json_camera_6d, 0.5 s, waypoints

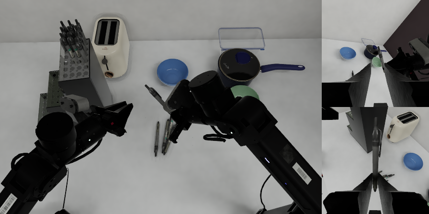R 28 9 669, -57 -3 82, 53 -77 34, 10. L -84 -1 606, 68 -53 51, 68 17 -71, 25. Camera 902, -1 -44 -90
{"right": {"position": [0.028, 0.009, 0.669], "rotation": [-0.627, -0.632, -0.454, 0.532, -0.774, 0.343], "gripper": 0.010}, "left": {"position": [-0.084, -0.001, 0.606], "rotation": [-0.286, -0.833, -0.474, 0.678, 0.174, -0.714], "gripper": 0.025}}

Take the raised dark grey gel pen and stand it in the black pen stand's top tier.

{"right": {"position": [0.021, 0.003, 0.662], "rotation": [-0.534, -0.717, -0.449, 0.596, -0.695, 0.401], "gripper": 0.000}, "left": {"position": [-0.057, 0.002, 0.620], "rotation": [-0.359, -0.848, -0.390, 0.634, 0.086, -0.769], "gripper": 0.026}}
